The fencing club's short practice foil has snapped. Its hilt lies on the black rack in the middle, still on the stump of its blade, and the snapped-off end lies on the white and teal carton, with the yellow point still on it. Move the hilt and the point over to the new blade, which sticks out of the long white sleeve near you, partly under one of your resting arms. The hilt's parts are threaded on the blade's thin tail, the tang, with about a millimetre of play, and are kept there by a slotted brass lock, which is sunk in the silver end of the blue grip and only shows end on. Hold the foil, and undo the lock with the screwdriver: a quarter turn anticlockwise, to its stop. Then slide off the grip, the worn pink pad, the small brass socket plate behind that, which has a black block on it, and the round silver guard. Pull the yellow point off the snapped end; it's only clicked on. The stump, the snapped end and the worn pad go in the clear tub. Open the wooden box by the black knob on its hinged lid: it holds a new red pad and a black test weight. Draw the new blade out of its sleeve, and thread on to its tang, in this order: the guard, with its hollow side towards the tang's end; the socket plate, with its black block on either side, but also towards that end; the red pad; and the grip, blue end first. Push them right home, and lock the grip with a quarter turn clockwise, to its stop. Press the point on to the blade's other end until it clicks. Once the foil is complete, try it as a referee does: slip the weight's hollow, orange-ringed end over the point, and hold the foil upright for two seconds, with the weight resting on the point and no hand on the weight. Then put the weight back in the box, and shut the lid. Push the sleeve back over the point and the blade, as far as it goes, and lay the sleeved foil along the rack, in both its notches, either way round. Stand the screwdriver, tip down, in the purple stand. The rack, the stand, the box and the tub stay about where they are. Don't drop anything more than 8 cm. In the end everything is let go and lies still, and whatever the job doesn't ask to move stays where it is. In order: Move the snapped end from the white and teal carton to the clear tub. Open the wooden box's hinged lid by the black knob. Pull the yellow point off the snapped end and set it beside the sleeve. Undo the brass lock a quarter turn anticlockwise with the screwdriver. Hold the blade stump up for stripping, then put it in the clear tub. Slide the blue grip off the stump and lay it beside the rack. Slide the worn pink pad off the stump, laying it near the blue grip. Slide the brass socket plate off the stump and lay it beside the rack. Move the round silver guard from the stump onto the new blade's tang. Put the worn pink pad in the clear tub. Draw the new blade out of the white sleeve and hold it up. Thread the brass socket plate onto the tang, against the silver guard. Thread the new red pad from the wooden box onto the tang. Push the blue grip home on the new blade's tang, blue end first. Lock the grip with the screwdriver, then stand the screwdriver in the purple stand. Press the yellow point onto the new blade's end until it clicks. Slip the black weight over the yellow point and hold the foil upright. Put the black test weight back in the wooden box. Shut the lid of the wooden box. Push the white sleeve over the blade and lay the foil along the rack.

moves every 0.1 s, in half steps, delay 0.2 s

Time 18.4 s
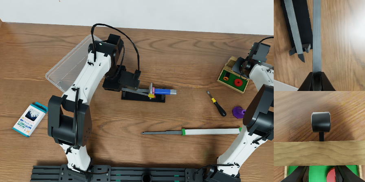C566 R632718373530584546584500446030 L488697339522598495476501403010

R513512513
R513516513496496500500
R511518513494496500500
R511512511
R508506508
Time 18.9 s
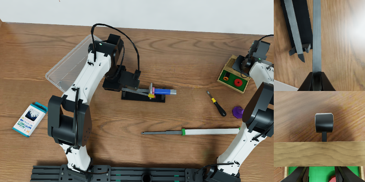C566 R633719376529584545585499447030 L488697339522598495476501403010

R508504506
R508502504
R508502504
R506504504
R506504504
R506502504
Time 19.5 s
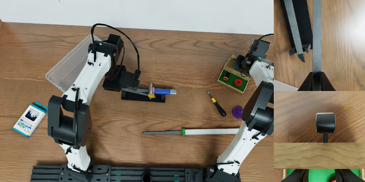C566 R633720377529585544585498447030 L488697339522598495476501403010

R504500502
R502496502
hold
hold
hold
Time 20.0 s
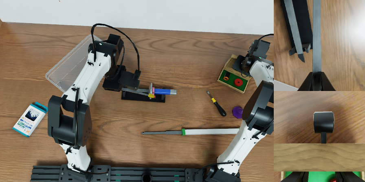C566 R634721377528585544585498448030 L488697339522598495476501403010

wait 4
R483494481
R464490462500498500500
R444468429
R435438407
R426418424504488500508
R419426440506478500508
R421458450502474502500
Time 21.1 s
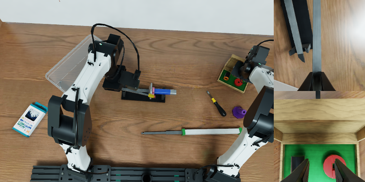C566 R629717367528586543586498449032 L488697339522598495476501403010

R409484450496464502500
R400490453496454502500
R416492462498462502500
R414486464500458504500
R408488459500454504500
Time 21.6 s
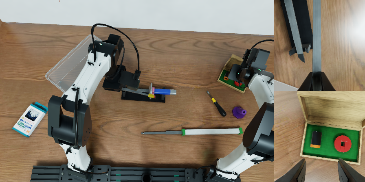C566 R617707360521584550593498463037 L488697339522598495476501403010

R420494462498462504500
R412490460500458502500
R406490457500454502500
R418496460498462502500
R414490460500458504500
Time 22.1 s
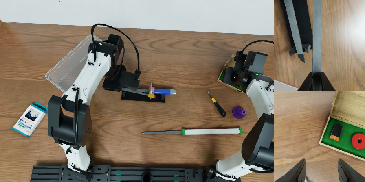C566 R606704356509583554599499485037 L488697339522598495476501403010

R408492455500454504500
R420498458498462504500
R414492458500458504500
R408494453500454504500
R422498456500462504500
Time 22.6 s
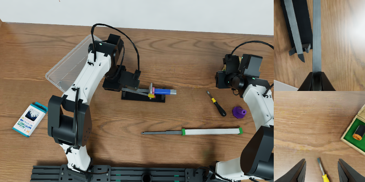C566 R594700352496583556600500508037 L488697339522598495476501403010

R418494456500458504500
R409494450498454504500
R422498456498460504500
R418482462506458504500
R414470462508454502500
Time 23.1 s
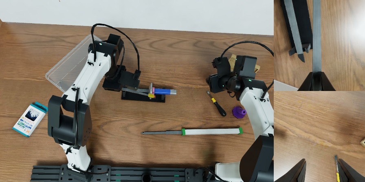C566 R582697347482582554595501531037 L488697339522598495476501403010

R398470455506446504500
R394468453508444504500
R422472466508458504500
R422466468510458503500
R418462464510454503500
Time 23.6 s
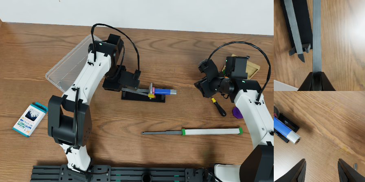C566 R568694342467582547583501556037 L488697339522598495476501403010

R428468468508462504500
R424472466506458506500
R416478462504454506500
R402474457504448506500
R400474455504446506500
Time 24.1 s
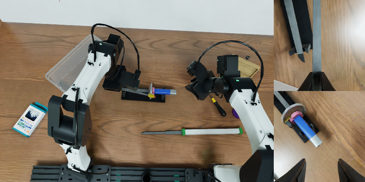C566 R557691337457581540568500573037 L488697339522598495476501403010

R428482466502460506500
R428486466502460506500
R426488462500458504500
R432490463500462504500
R436498469500468506500
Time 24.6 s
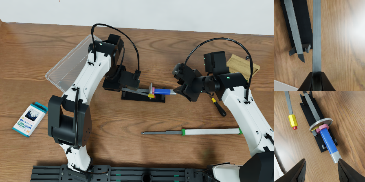C566 R543686333447579529546499589037 L488697339522598495476501403010

R441506473498474506500
R441510473498476504500
R447508477498478504500
R457502482498482504500
R465506488498488504500
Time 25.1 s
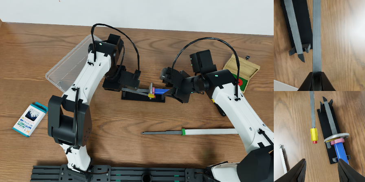C566 R533686329442579520530498595037 L488697339522598495476501403010

R471510489498492504500
R471514489498494504500
R473518487496496504500
R475524485492496502500
R481528481490498502500
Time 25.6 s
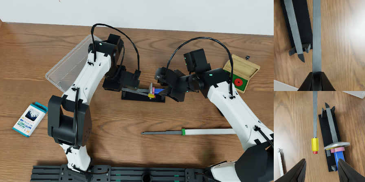C566 R529686331440578520525495597037 L488697339522598495476501403010

R485528479488498501500
R487524477488498501500
R489526475488498501500
R489524475488498501500
R491522474488498501500
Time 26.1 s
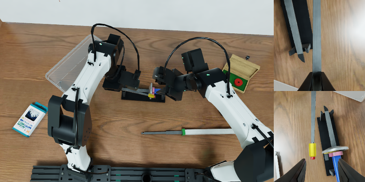C566 R527687332440577520525494597037 L488697339522598495476501403010

R491522474488500501500
R493522476490500500500
R495516482492500500500
R498504492
R498498496
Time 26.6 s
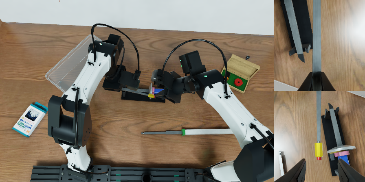C566 R526689330440578517525498597037 L488697339522598495476501403010

hold
hold
hold
hold
hold
